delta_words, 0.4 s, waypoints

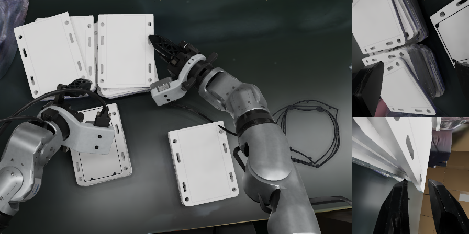R -39 794 270, -72 28 63, -21 -96 19, 20. L -166 757 144, 22 83 51, -31 56 -77, 76. Camera 869, 0 99 16, 100 0 0

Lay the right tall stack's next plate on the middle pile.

R left 1 tipaway 0 close 20 L close 2
